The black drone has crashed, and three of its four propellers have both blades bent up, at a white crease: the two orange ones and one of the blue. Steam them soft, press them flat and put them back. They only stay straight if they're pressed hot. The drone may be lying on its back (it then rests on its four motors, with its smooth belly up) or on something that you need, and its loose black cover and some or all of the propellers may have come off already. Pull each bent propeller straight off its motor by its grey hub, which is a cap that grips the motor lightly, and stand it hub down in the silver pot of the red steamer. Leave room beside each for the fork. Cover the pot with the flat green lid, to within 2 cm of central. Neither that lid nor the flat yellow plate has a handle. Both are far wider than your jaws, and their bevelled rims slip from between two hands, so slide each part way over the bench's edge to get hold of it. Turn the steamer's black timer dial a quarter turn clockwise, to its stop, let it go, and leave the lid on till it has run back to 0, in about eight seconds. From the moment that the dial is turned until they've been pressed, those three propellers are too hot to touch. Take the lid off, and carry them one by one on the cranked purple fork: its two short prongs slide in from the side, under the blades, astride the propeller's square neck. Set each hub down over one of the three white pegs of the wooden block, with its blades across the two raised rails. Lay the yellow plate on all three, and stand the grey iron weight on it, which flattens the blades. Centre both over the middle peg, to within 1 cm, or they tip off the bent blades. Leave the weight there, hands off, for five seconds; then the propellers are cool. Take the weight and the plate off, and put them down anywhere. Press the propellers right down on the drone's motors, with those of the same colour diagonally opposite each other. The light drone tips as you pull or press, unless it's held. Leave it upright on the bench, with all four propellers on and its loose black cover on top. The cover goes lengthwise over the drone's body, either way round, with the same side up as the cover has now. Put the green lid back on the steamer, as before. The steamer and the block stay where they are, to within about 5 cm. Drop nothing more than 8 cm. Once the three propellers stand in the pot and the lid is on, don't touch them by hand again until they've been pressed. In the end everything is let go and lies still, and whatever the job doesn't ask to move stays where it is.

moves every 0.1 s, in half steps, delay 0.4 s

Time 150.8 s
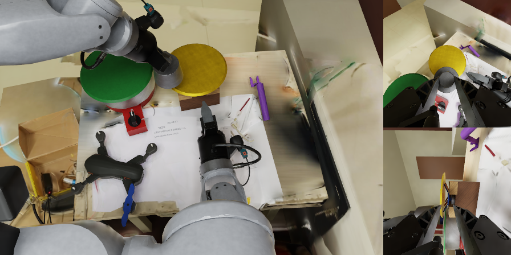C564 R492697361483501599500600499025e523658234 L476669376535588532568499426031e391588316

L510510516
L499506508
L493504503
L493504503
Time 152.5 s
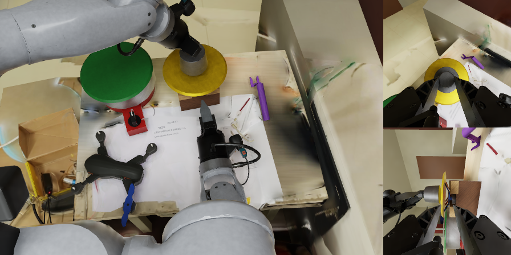C564 R492697361483500599500600500025e523658234 L487674385533589532570500428031e408594317

L502512502e508494499
L502514500e510494499
L500514500
L500512500
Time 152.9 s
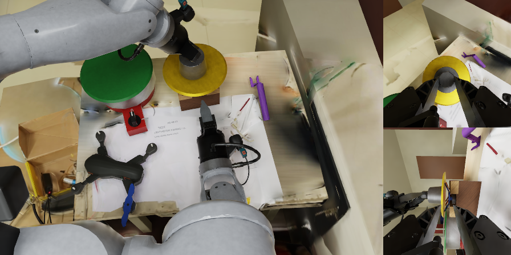C564 R492697361483500599500600500025e523658234 L486678385533589532570500428031e408595317

L500510500
L500510500
L500506500500498500521
L500504500500498500522
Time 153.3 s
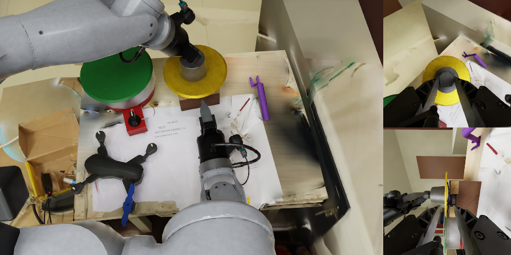C564 R492697361483500599500600500025e523658234 L487680385534588532570500428031e409595317

L500504498500500500518
L497512493
L495512491
L495512493
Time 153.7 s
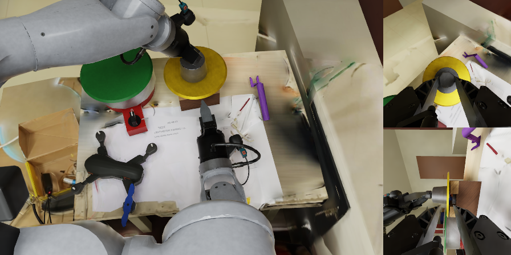C564 R492697361483500599500600500025e523658234 L487679386534588534570500429048e409595317

L497508495
L499504496
hold
hold
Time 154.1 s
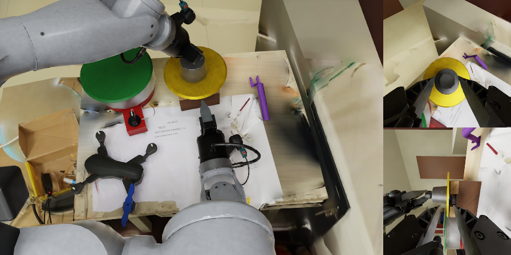C564 R492697361483500599500600500025e523658234 L487680385534588533570500429051e409595317

hold
hold
L500492500
L500484500
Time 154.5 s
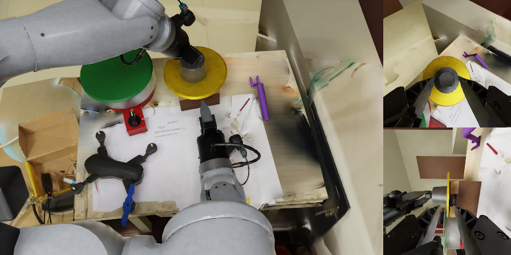C564 R492697361483500599500600500025e523658234 L487681385534588533570500429051e409595317

L502466502
L502456502
L501458504
L502468502
L502482500
L504490501e506488499
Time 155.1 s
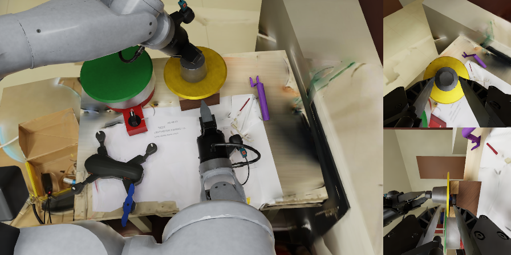C564 R492697361483500599500600500025e523658234 L487676385533588533570500429051e408593317

L502496502e506490499
L502496502
L502498502
L502496502
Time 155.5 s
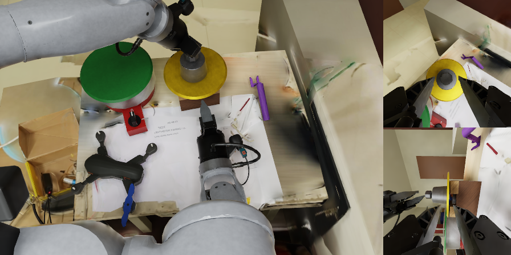C564 R492697361483500599500600500025e523658234 L487673385534588533570499429051e408590317

hold
hold
hold
hold
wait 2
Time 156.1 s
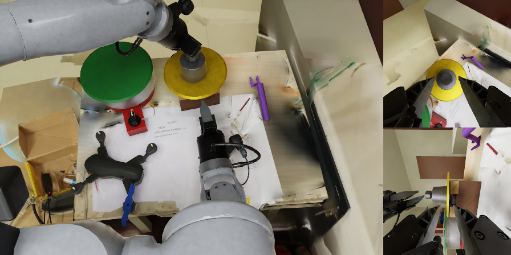C564 R492697361483500599500600500025e523658234 L487672385534588533570500429051e408589317

hold
hold
hold
hold
hold
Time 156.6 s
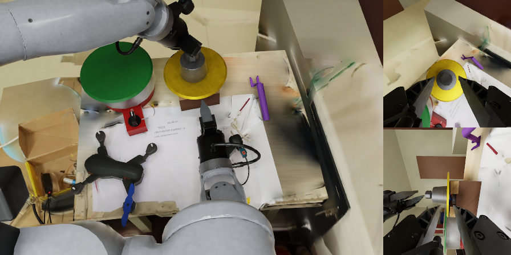C564 R492697361483500599500600500025e523658234 L487672385534588533570500429051e408589317

hold
hold
hold
hold
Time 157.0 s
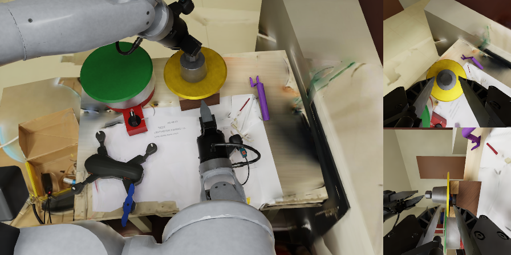C564 R492697361483500599500600500025e523658234 L487672385534588533570500429051e408589317

hold
hold
hold
hold
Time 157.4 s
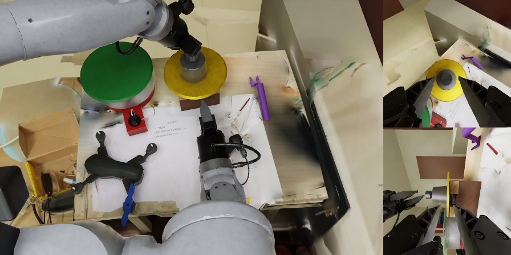C564 R492697361483500599500600500025e523658234 L487672385534588533570500429051e408589317

hold
hold
hold
hold
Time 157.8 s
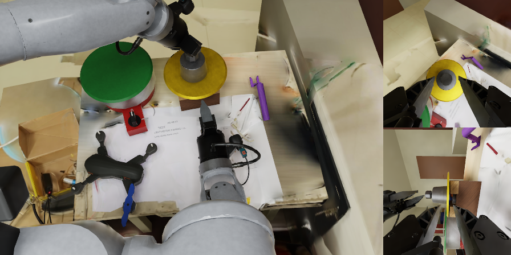C564 R492697361483500599500600500025e523658234 L487672385534588533570500429051e408589317

hold
hold
hold
hold
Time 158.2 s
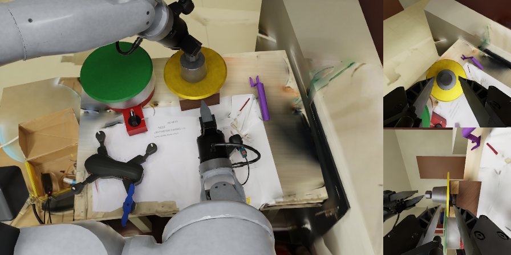C564 R492697361483500599500600500025e523658234 L487672385534588533570500429051e408589317

hold
hold
hold
hold
